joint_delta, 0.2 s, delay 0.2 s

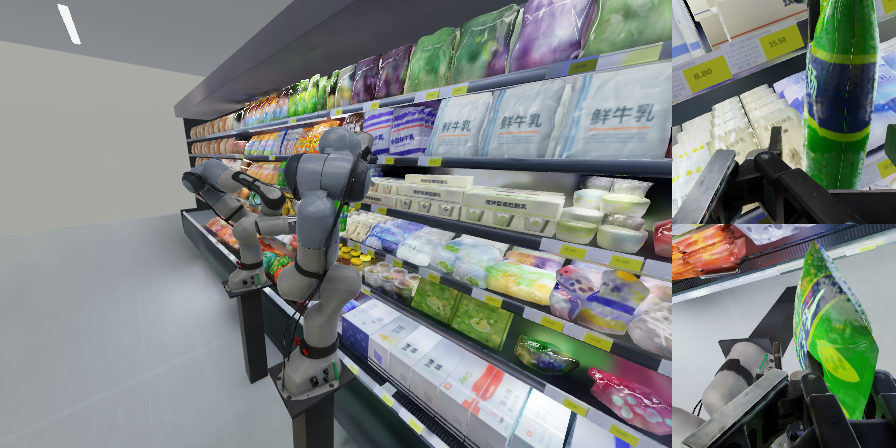R joints 57 -22 -17 -115 14 98 -129, 320 -29 751, -15 33 -93, -23 -93 -29, 23. L joints -34 -42 -40 -161 93 133 63, 292 1 683, 98 -20 -1, -19 -93 -31, 72. Camera -353 -946 993, 56 78 -27, 81 -58 0

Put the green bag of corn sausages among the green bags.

R500500500500500500500477 L526531514517566519457499
